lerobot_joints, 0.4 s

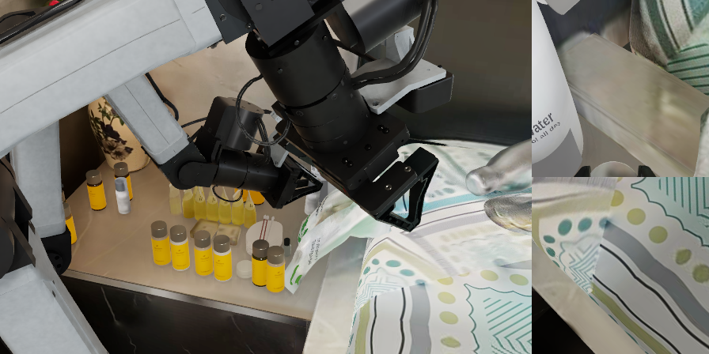R joints -12 76 99 -83 -7 -11, 276 -185 315, 51 2 -86, 3 -100 0, 98. L joints 1 98 35 39 3 3, 442 149 86, 91 -4 -41, -6 -100 -3, 19. Camera -34 -539 615, 42 74 -53, 87 -49 0
{"right_j1.pos": -11.8, "right_j2.pos": 75.8, "right_j3.pos": 98.9, "right_j4.pos": -83.0, "right_j5.pos": -6.9, "right_j6.pos": -11.3, "right_grip.pos": 100, "left_j1.pos": 1.0, "left_j2.pos": 98.2, "left_j3.pos": 35.0, "left_j4.pos": 38.7, "left_j5.pos": 3.5, "left_j6.pos": 3.4, "left_grip.pos": 19}

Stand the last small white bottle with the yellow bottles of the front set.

{"right_j1.pos": -11.8, "right_j2.pos": 75.8, "right_j3.pos": 98.9, "right_j4.pos": -83.0, "right_j5.pos": -6.9, "right_j6.pos": -11.3, "right_grip.pos": 100, "left_j1.pos": -8.0, "left_j2.pos": 84.3, "left_j3.pos": 33.7, "left_j4.pos": 26.0, "left_j5.pos": -24.3, "left_j6.pos": -8.3, "left_grip.pos": 7}
